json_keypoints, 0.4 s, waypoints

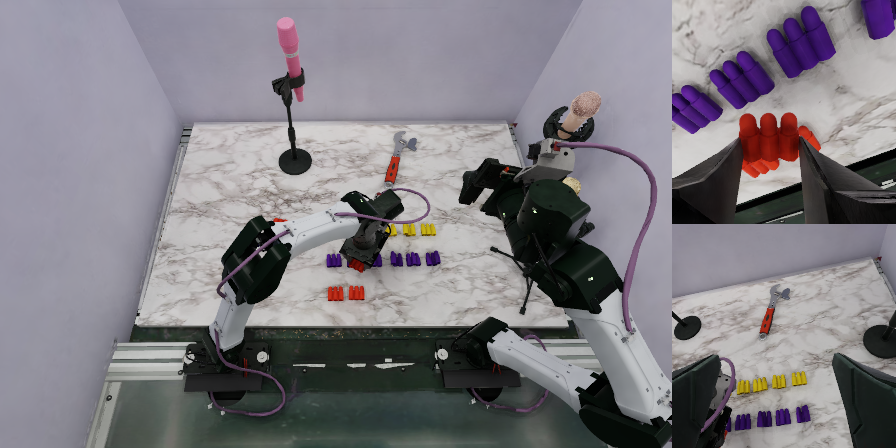R 242 -251 403, 99 -4 -15, -7 -98 -18, 87. L 230 -24 63, 15 -12 -98, -52 -86 2, 39. Camera -174 46 947, 51 -1 -86, -1 -100 0
{"right": {"points": [123.9, -245.6, 421.4, 246.1, -198.1, 412.8, 238.7, -303.0, 393.5]}, "left": {"points": [211.8, -9.7, 181.1, 214.9, -49.6, 64.1, 245.5, 1.4, 62.6]}}

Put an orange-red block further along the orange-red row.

{"right": {"points": [123.8, -245.7, 421.5, 246.1, -198.3, 413.0, 238.6, -303.2, 393.7]}, "left": {"points": [150.5, -103.6, 182.3, 177.0, -128.7, 65.8, 181.1, -83.4, 65.8]}}
